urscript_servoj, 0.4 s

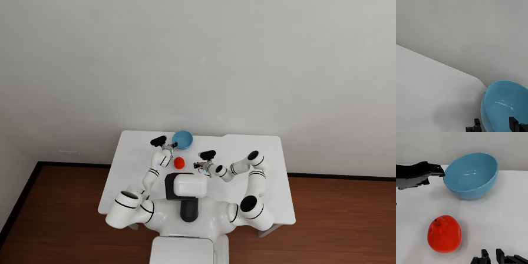R joints 66 93 -3 83 -4 -30 -49, 404 -1 87, 49 46 -74, 38 -88 -30, 17. L joints -32 -126 96 68 5 -47 -55, 532 168 112, 70 -1 -71, 28 -91 29, 47. Camera -197 -49 1344, 56 3 -83, 3 -100 -2
servoj([1.1601, 1.6188, -0.0445, 1.4528, -0.0645, -0.5210, -0.8541]) # right
rq_move(185) # right
servoj([-0.5550, -2.1933, 1.6692, 1.1938, 0.0935, -0.8247, -0.9519]) # left
rq_move(61) # left

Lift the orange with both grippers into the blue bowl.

servoj([1.1646, 1.6136, -0.0445, 1.4512, -0.0618, -0.5152, -0.8542]) # right
rq_move(186) # right
servoj([-0.6626, -2.1014, 1.7550, 0.9288, -0.0137, -0.6169, -1.0450]) # left
rq_move(63) # left
